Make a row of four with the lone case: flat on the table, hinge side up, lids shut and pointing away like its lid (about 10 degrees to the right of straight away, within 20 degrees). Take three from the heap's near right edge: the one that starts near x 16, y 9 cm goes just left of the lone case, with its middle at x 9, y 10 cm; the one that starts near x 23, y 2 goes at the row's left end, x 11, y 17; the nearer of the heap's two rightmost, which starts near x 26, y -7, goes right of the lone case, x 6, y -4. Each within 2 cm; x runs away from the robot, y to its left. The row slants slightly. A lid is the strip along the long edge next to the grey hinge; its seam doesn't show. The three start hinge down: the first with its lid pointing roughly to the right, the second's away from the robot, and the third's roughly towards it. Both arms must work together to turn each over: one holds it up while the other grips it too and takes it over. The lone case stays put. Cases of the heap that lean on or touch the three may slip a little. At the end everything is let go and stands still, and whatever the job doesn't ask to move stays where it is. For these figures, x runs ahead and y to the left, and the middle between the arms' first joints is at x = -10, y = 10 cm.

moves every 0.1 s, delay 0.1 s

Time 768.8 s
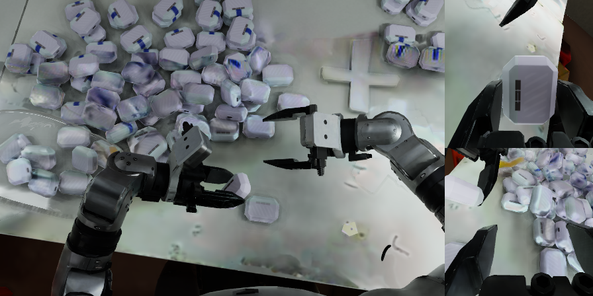C574 R516655298411544507500485599061e578621257 L508660279591541495519447417042e451646244

R503515512494505484500 L492516501512507520490
R503515512495505484500 L492516502512507519490
R503515512495504485500 L492515503512508519490
R504514512495504485500 L491515503512508518490
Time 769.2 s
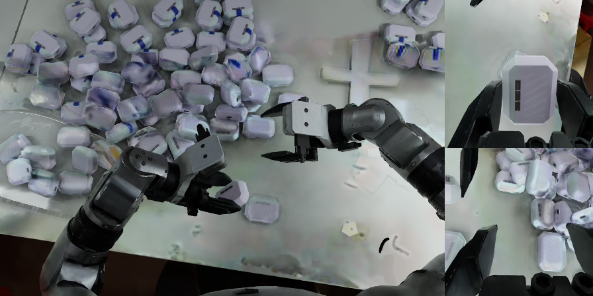C574 R516660302421560507502491600061e576619261 L507665277579561491519462409042e449643249

R505514512496504486500 L491513504512508517490
R505510509497503489500 L492509505509505512490
R505509509498503490500 L493508506509504511490
R505508510498503490500 L493508507509504511490
